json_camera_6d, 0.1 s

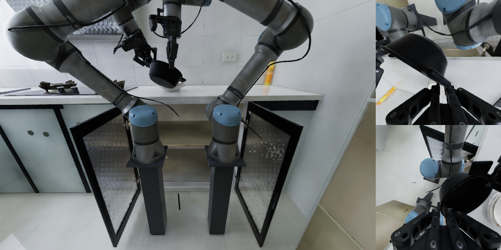R -75 -267 616, -7 93 35, -32 -35 88, 12. L -184 -299 717, 34 64 69, -94 23 25, 14. Camera 146, -1 -93 -38
{"right": {"position": [-0.075, -0.267, 0.616], "rotation": [-0.946, 0.050, -0.319, -0.316, -0.355, 0.880], "gripper": 0.012}, "left": {"position": [-0.184, -0.299, 0.717], "rotation": [0.000, 0.733, -0.680, -0.939, 0.235, 0.252], "gripper": 0.014}}

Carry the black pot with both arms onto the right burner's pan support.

{"right": {"position": [-0.109, -0.304, 0.629], "rotation": [-0.937, 0.103, -0.335, -0.342, -0.471, 0.813], "gripper": 0.000}, "left": {"position": [-0.218, -0.347, 0.720], "rotation": [0.025, 0.820, -0.571, -0.940, 0.214, 0.265], "gripper": 0.000}}
